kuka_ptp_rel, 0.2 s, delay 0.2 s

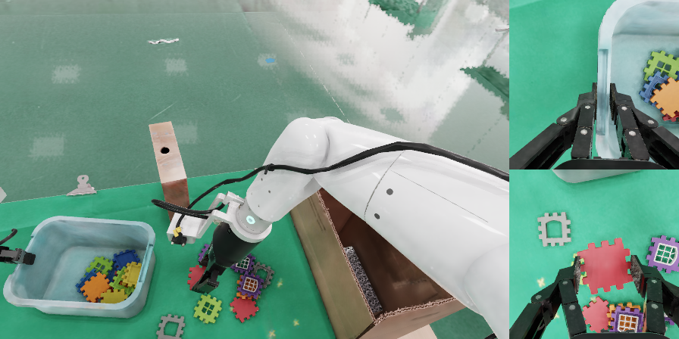R joints 95 -72 -80 43 -88 -68 44, 464 -61 99, 4 36 -93, 92 -38 -10, 54. L joints -94 63 65 -32 103 64 -75, 566 282 108, 28 -14 -95, -26 -96 7, 13. Camera 222 -55 745, 60 -22 -77, -23 -97 10

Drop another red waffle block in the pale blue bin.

R: PTP_REL {A1 1.54, A2 0.91, A3 -0.68, A4 9.44, A5 -2.70, A6 1.88, A7 8.59}
R: GRIP(41.3)
L: GRIP(3.1)
